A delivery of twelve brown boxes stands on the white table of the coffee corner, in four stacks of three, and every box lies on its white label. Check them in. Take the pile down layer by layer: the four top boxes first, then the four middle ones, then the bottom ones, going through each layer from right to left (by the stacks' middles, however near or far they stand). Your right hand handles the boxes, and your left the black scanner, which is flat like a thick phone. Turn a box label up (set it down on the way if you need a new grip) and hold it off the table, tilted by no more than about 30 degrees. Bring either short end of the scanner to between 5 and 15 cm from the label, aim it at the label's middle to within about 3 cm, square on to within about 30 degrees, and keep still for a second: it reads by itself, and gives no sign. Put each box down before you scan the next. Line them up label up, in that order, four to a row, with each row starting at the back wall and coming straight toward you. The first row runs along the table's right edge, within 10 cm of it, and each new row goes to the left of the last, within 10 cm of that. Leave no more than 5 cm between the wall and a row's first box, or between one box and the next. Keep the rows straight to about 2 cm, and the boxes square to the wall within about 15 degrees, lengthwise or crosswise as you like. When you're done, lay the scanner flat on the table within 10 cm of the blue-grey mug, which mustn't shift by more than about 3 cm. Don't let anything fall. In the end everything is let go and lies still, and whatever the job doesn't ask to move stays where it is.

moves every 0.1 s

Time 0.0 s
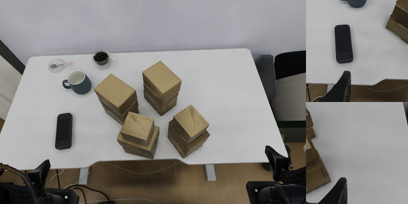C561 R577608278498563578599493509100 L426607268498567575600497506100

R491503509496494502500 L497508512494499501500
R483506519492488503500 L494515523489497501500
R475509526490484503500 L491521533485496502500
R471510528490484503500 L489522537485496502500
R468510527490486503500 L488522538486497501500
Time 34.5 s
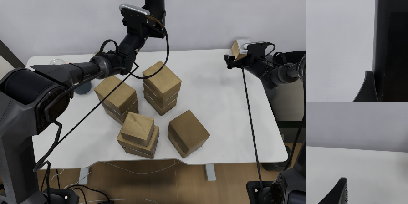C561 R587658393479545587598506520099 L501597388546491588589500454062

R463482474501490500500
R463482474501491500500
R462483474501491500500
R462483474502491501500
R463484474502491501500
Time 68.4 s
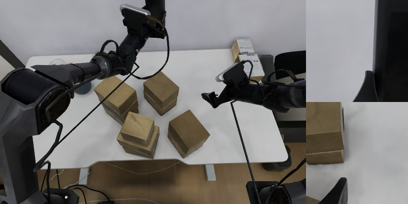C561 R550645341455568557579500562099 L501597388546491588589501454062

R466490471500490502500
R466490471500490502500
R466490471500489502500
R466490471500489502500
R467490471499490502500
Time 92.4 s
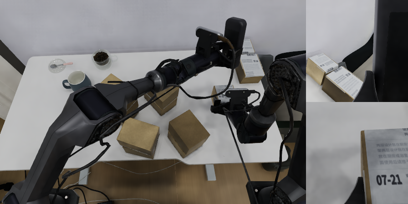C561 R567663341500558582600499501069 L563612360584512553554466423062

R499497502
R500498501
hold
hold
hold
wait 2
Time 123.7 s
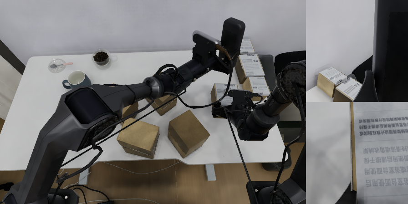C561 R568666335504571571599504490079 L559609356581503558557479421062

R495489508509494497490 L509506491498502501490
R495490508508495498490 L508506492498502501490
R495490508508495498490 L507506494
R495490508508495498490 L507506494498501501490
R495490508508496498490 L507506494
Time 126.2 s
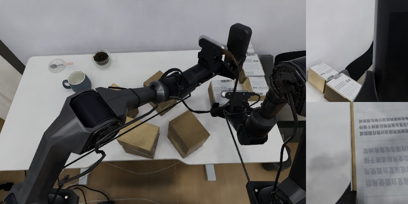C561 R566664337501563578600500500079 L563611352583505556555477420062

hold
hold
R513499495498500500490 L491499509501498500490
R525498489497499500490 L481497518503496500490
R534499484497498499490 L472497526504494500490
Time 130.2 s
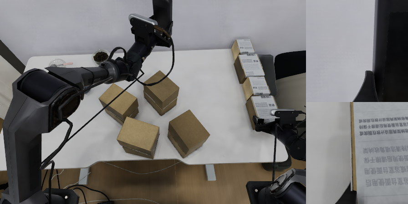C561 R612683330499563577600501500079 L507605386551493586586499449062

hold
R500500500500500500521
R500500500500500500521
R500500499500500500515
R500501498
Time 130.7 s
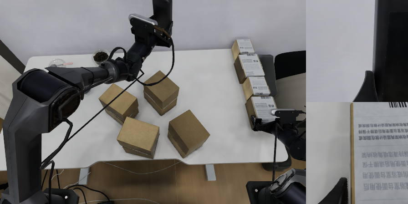C561 R612683330499563578600501500099 L507605386551493586586499449062

R500502498
R500502499
R500502499
R500489492 L488499504502497501490
R500476486 L476498508503494501490
R498465483498499500500 L478499507503495501490
R492462481498498500500 L484499506501496500490
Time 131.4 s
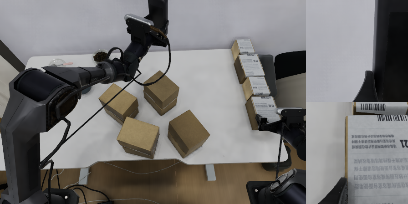C561 R614675328501562578600498500099 L503605387548492587588501452062

R481466485495496498500 L492500504
R471470489493494496500 L498500501
R464475490492493494500
R461478489491493493500
R462480487492494492500
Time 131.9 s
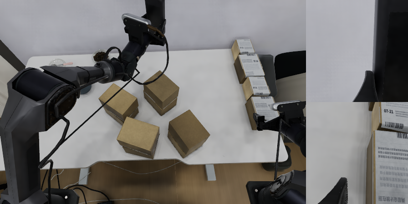C561 R603661324500567574599489511099 L501604387547491588588501453062

R463481485492494491500
R463482484493493490500
R463483484493493489500
R463484484494493490500
R463485484495494491500
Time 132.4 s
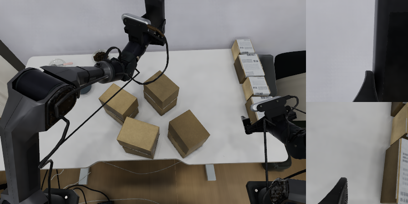C561 R588652320502571570594474524099 L501604388546491588589501454062

R462488484496494495500
R462490484497493498500
R461492483498493501500
R460492483498492503500
R460493483498492505500
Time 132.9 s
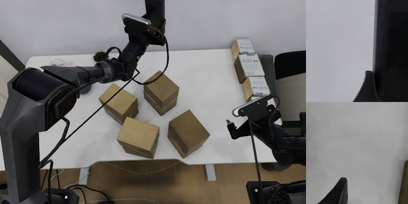C561 R571646315495571570589472536099 L501604387546491588588501453062

R460494483498491506500
R460495481498491507500
R461495480497491508500
R462495477497491508500
R463495475496490509500
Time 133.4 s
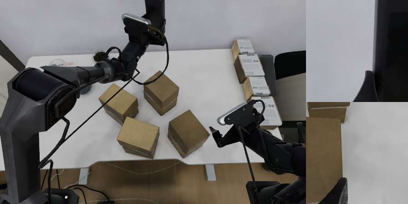C561 R554642309477570567585481549099 L501604387546491588588501453062

R477498482497494506500
R480499481495494505500
R480499481495494505500
R479499480494494505500
R485499486496496504500
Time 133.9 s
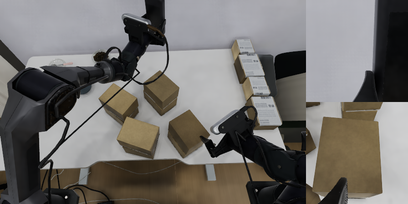C561 R545641301467572561582489557099 L501604387546491588588501453062

R487499489496497504500
R487498491496496504500
R487497491496496504500
R488497492496497504500
R489497492496497503500
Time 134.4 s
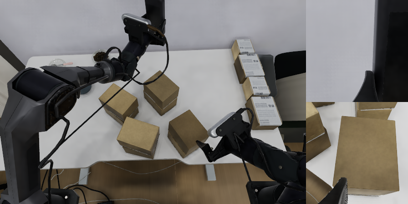C561 R541641298462573557579494560099 L501604387546491588588501453062

R489497493496497503500
R489497492497497503500
R490498493497497503500
R493498495498498502500
R495498497
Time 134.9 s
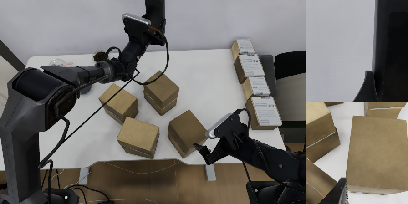C561 R539640296459574553578498563099 L501604387546491588588501453062

R496498498
R496498498
R496498498
R496498498
R497499498
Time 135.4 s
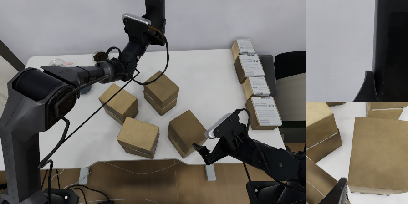C561 R538640296458574553578499563099 L501604387546492588588501453062

hold
hold
hold
hold
R497512505499506499500
R495525509499512498500
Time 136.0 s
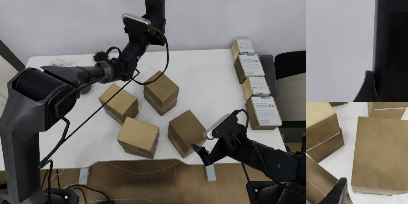C561 R537642296460575553579499562099 L501604387546492588588501453062

R491533514500514500500
R488533515503511503500
R486532515503505504500
R486533514502501504500
R488534513501499503500
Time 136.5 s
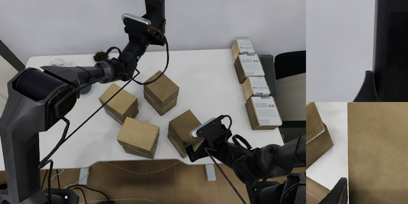C561 R534657301467576557585498552099 L501604387546492588588501453062

R488534514501500503500
R492521510501500503500
R495509505
R499502502500500502462
R500501501500501501462
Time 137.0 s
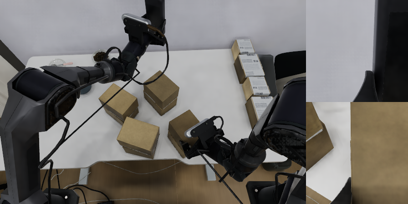C561 R531664304466575557585499553081 L501604387546492588588501453062

R501501500500501501477
R501501500500500501485
R500501500500500501486
R501501500500500500486
R502489503499499498490
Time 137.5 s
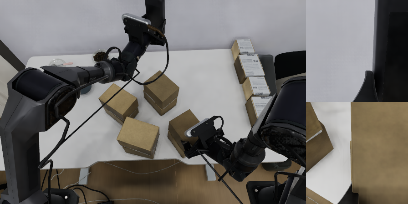C561 R531664304465574557585499552077 L501604387546492588588501453062

R503477507498498496490
R507473516496493489490
R510474524495489484490
R515474527494485483490
R518472525493482483490
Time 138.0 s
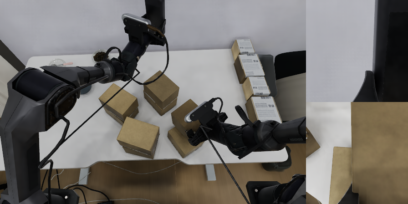C561 R535655312472583548579491561077 L501604387546492588588501453062

R522470521494479485490
R523469517494477485490
R526473516494478484490
R529478516494480483490
R530487515493481482490
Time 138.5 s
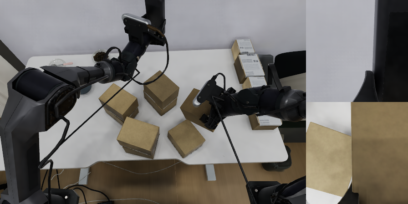C561 R545645320480592533557483580077 L501604387546492588588501453062

R529493513492482481490
R523503510490483481490
R517509508489485481490
R514514507488486481490
R513516506488486481490
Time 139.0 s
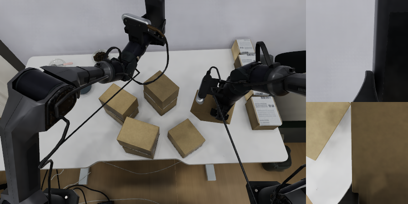C561 R554649325500598518534483593077 L501604387546492588588501453062

R515516506489487480490
R518515505490488479490
R523513506492490477490
R526512507493490476490
R527510509494491476490
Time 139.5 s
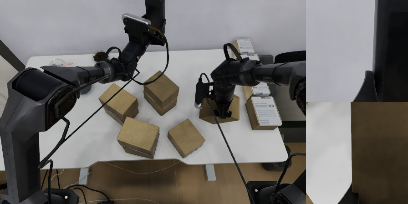C561 R562657329526596509514487598077 L501604387546492588588501453062

R528510510494490476490
R529508510494491476490
R529507510494491475490
R530506510494491475490
R529506510494491474490
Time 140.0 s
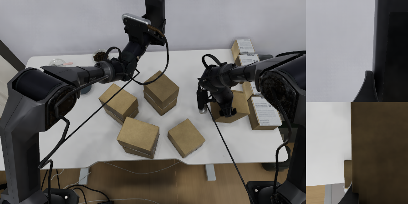C561 R572663334553584507498493600077 L501604387546492588588501453062

R528506511495491475490
R524505511496492477490
R519501509497494481490
R513501506499496487490
R508501503500498491490
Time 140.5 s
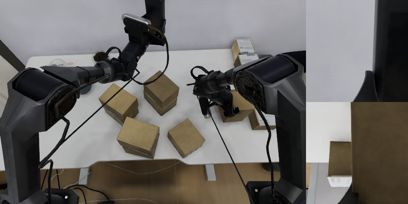C561 R580669338570571510487499599077 L501604387546492588588501453062

R505501502500499494490
R504500502500500495490
R503498502500500495490
R503499501500500496490
R503499500500500496490
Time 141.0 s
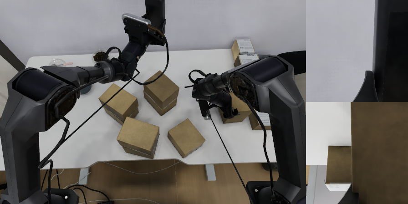C561 R580673338571569510486499599077 L501604387546492588588501453062

R503500500500500496490
R502497501500500497490
R501495502
R501495501
R501495501
R501495501
R501495501
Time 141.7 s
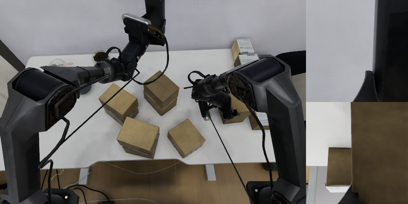C561 R580673338572569510487499599077 L501604387546492588588501453062

R501495501
R502496500
R502496499
R502496499
R501497499
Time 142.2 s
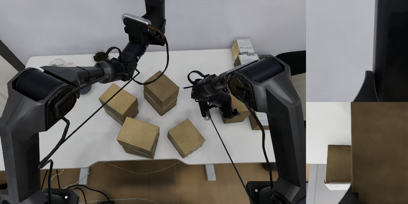C561 R581673338573568510487499599077 L501604387546492588588501453062

hold
hold
hold
R500499500500500500524
R500499500500500500524
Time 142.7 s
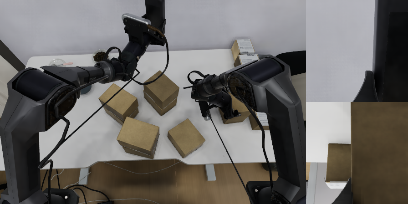C561 R581672338574567510487500599091 L501604387546492588588501453062

R500500500501500500516
hold
R499501500
R499502500
R499502500
R495488499
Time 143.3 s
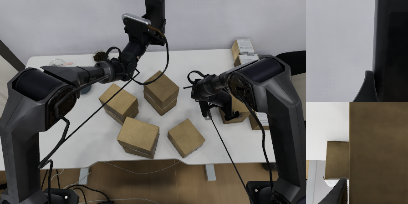C561 R581671339574567511486499599099 L501604387546492588588501453062

R492474499
R490463497
R491460494
R496469494500508503500
R500478496503514506500
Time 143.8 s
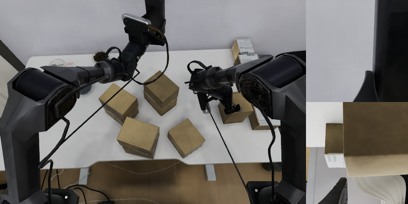C561 R577658339572568511488496599099 L501604387546492588588501453062

R502488500506519509500
R505493503507521511500
R506496504508522511500
R505498505509523511500
R504498506509523511500
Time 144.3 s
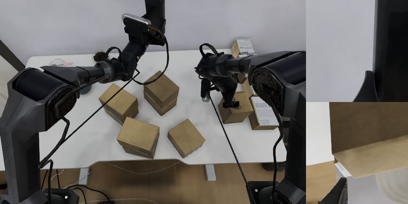C561 R578656340564577501516486598099 L501604387546492588588501453062

R504498506509524511500
R504498507509524510500
R503498507509524510500
R503499506509524509500
R503500506509524509500
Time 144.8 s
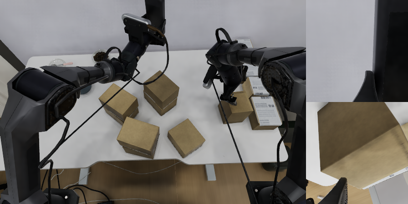C561 R579655343552585493546479586099 L501604387546492588588501453062

R504500505509525508500
R504500506508525508500
R503500506508525508500
R503501506508525508500
R503502505507525508500
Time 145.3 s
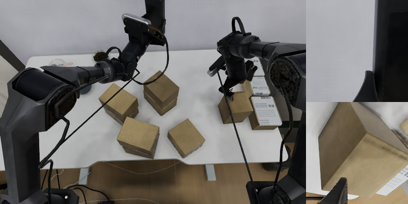C561 R581655345541591488573476564099 L501604387546492588588501453062

R503502505507526507500
R503503505506526507500
R504504504506526507500
R504504502505526507500
R504504502505526507500
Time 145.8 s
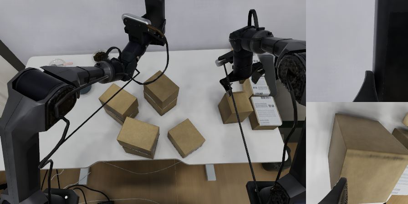C561 R582655347529595485592478533099 L501604387546492588588501453062

R503504503504526507500
R503503503504526507500
R503503502504526506500
R504503501503526506500
R504503500503526506500
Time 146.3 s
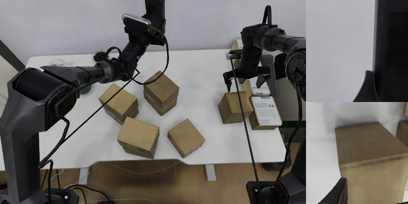C561 R584656347517597483599483500099 L501604387546492588588501453062

R504502501503526507500
R503502500502527507500
R503501500502527507500
R503500499501526507500
R503500498501526507500
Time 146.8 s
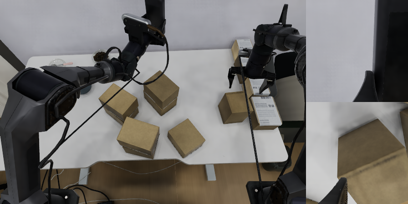C561 R586656346503598481593490466099 L501604387546492588588501453062

R503499497501526507500
R503498496500526507500
R502498495499526507500
R502498495499527507500
R502498494498527507500
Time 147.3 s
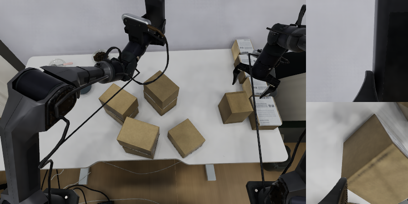C561 R587655345490598482577496436099 L501604387546492588588501453062

R502498493498526508500
R502497493498526508500
R502497493498526508500
R502497494498526508500
R501497495498526509500
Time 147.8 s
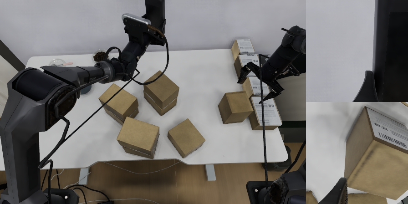C561 R588654341476596484551499414099 L501604387546492588588501453062

R501497495498526509500
R502497496498526509500
R502497496498526509500
R502497497498526509500
R501498499499518506500
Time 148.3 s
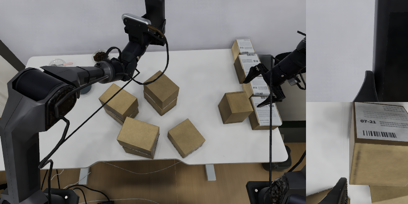C561 R589653339462592490521498402099 L501604387546492588588501453062

R501499502500510503500
R500499503501505502500
R500499503501503501500
R500500503501503501500
R501500502501503501500
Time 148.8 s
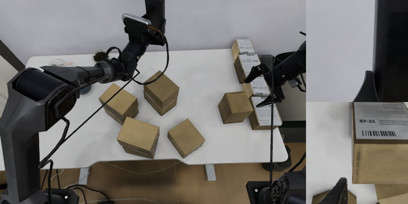C561 R589653339460591492516498401099 L501604387546492588588501453062

hold
hold
hold
hold
hold
R497512499500501500500
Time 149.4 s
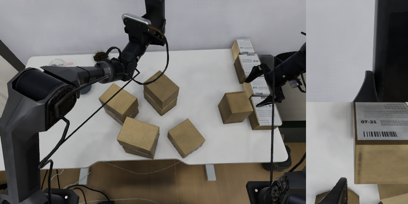C561 R589653339460591493514499401099 L501604387546492588588501453062

R495523498500503500500
R492532497
R490537496
R489539497
R488538499
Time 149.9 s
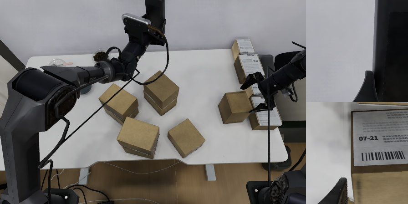C561 R587665338460591496508499400099 L501604387546492588588501453062

R487538499
R487537499
R490526498
R494515498
R496507499499498501462
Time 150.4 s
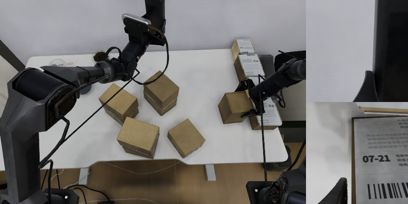C561 R584674338460591496509499400092 L501604387546492588588501453062

R497505498499499501462
R497504498499498501476
R497504498499498500483
R497504499500498500483
R497504499500499500483
R498492499501497499490
R497479500502496498490
R494477502507491495490
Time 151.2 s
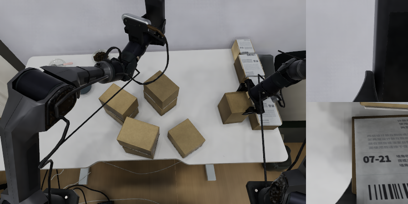C561 R583673338460592496511500401079 L501604387546492588588501453062

R492476504511487491490
R492479507514484489490
R493482509515483488490
R494483510516483487490
R494483511517483487490
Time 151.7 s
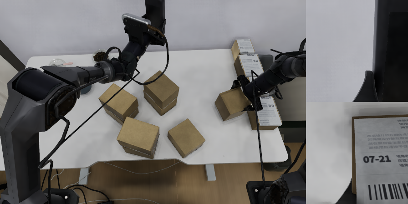C561 R578668339472596504533514407079 L501604387546492588588501453062

R494483511517484487490
R493483511517484486490
R493483511518484486490
R492482511518484486490
R492483512519484487490
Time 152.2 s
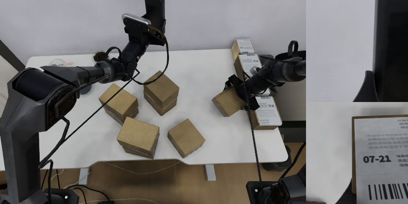C561 R574665341485597518556524420079 L501604387546492588588501453062

R492483512519485487490
R491485512519485486490 L514500497498505499490
R490485513519486486490 L527500494496509497490
R490485513520485486490 L538500491494512496490
R490485513520486487490 L544501489493514495490
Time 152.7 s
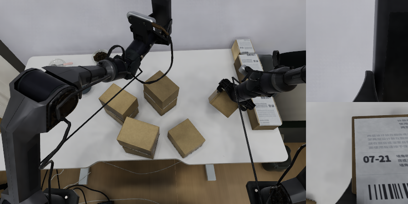C561 R570664342495593536576527441079 L508603386553493584584496447062

R490484513521486488490 L544505489492514496490
R490484514521486487490 L543509489491513497490
R489483514521486486490 L542510488491512498490
R489483515521487486490 L541510487490512498490
R489484514520487487490 L541509486490512498490
